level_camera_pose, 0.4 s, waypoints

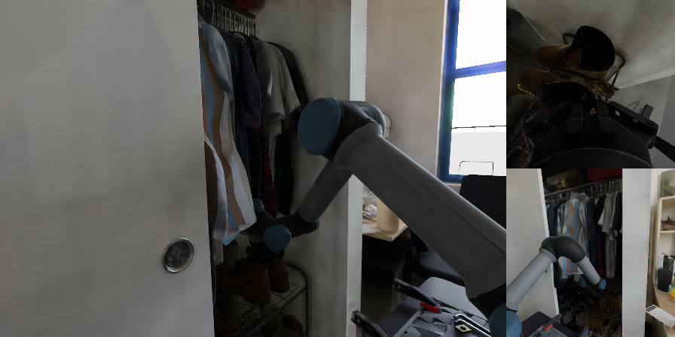R 33 484 922, 15 91 39, 93 1 -36, 14. Camera 395, 0 11 99, 100 3 0
R508621480515591539593501464014

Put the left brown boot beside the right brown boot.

R509622481515591539593500464032
